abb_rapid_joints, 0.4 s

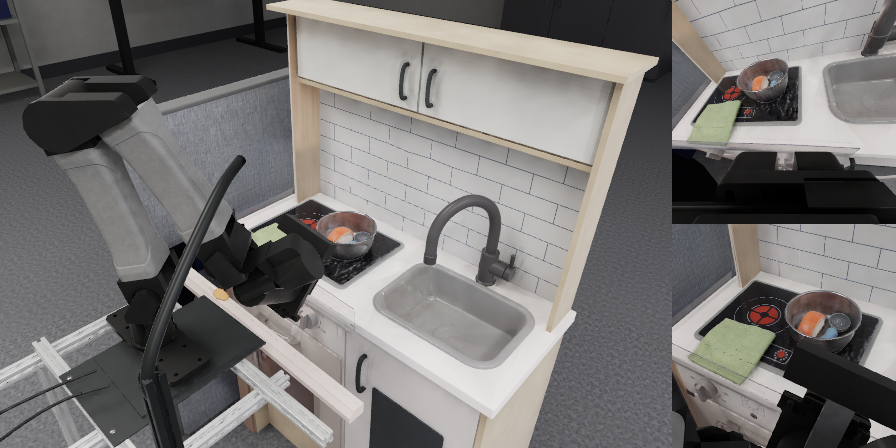R joints -51 78 16 5 -49 -35, 221 -91 74, 81 21 -55, 10 -97 -22, 0. Camera -245 -619 682, 61 58 -54, 69 -73 0
MoveAbsJ [-50.7,77.6,15.5,4.7,-49.4,-34.6], vmax, fine, tool0;
g_MoveTo 0.0;

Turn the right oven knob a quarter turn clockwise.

MoveAbsJ [-51.2,76.7,16.2,3.6,-46.4,-35.5], vmax, fine, tool0;
